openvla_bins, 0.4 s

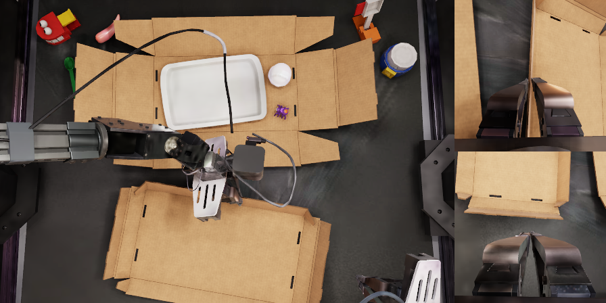R 212 202 554, -43 -11 90, 11 -99 -7, 0. L 20 89 677, 49 48 73, -10 86 -50, 2. Camera 717, 0 -12 -99

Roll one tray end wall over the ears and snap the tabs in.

131 126 127 129 104 155 0 125 126 92 163 132 124 0
